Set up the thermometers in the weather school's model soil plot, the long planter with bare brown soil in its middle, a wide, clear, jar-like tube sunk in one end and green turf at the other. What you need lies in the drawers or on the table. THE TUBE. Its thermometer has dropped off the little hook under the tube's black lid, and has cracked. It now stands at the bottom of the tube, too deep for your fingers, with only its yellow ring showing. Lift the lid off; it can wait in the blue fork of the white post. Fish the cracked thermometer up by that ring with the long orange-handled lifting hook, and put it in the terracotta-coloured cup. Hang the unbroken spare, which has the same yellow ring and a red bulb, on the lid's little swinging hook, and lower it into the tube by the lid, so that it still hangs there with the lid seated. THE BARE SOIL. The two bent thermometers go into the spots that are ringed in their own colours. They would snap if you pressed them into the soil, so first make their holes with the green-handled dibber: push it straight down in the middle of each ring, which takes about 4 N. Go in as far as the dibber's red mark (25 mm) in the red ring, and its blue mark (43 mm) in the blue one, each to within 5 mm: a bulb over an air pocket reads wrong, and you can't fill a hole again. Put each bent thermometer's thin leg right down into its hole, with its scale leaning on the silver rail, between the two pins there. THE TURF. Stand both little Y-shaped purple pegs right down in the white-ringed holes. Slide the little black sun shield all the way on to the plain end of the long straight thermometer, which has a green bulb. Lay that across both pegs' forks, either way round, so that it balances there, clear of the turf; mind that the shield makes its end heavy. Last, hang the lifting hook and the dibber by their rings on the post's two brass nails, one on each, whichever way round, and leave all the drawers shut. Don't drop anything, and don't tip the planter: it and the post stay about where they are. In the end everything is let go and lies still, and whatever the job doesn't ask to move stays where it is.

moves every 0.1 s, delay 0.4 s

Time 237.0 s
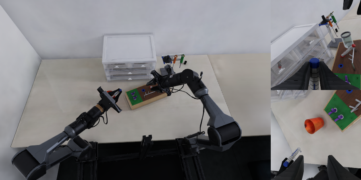C560 R522673361430571514561568460032 L485679352564517575564541436013

R487505478487503509500 L528494482511511500500
R487507485490502506500 L524494485509509499500
R488509492493502504500 L520495487508508499500
R489509498496502502500 L516496490506506499500
R491509501497502501500 L513496492505505499500
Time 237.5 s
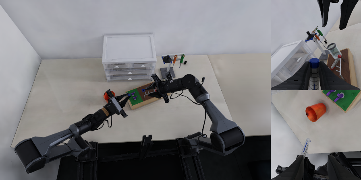C560 R519674352423563508549568445032 L496679345576510564551552432013

R492509502 L511496494505504499500
R493510502497501500500 L510495495504503499500
R493511502497501500500 L509495495504503498500
R494511502497502500500 L508494496504502498500
R494511502497502500500 L508493497503502498500
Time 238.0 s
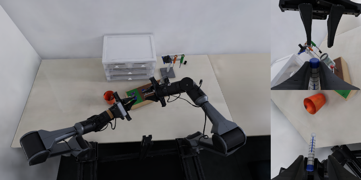C560 R515675349420560505546566441032 L504679340582505557543559432013

R495510502497502500500 L506494498502502498500
R496509502497501500500 L504494500
R497508502497501500500 L503493501
R498508502 L502492502
R498508502 L502493502
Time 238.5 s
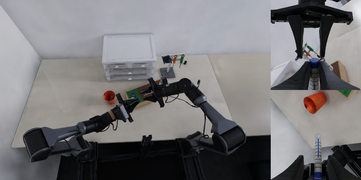C560 R513676349420560505545566441032 L507680337585504553539562432013

R498508502 L501493502
R498508502 L501492502
R498508502 L501492502
R498508502 L501492502
R499507501 L501492502
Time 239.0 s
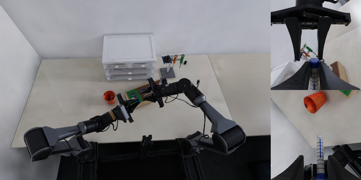C560 R513676349420559505545566440032 L507680337585504552538563432013

R500504501 L501492502
L501492502
L501492502
L501493502
L501493502
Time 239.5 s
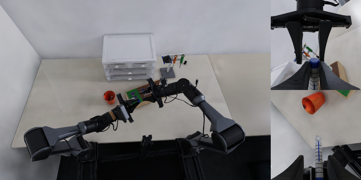C560 R513678349420560504545565439032 L507680337585504552538563432013

L500495502
L500496502
L500497502
L500497502
L500497501
L500497501
